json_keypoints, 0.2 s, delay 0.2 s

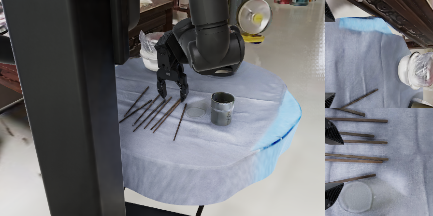R 308 -101 65, 25 -2 -97, -9 -100 0, 67. L 256 231 127, 80 -10 -60, -15 -99 -3, 108. Camera -816 -412 729, 81 26 -52, 31 -95 0
{"right": {"points": [278.7, -98.8, 180.9, 312.5, -58.0, 64.8, 304.4, -144.3, 64.5]}, "left": {"points": [160.3, 243.1, 198.8, 246.3, 167.4, 125.5, 265.4, 293.9, 129.0]}}

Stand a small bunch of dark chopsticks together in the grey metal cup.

{"right": {"points": [286.2, -100.5, 157.6, 320.6, -61.0, 41.5, 311.6, -146.3, 41.5]}}
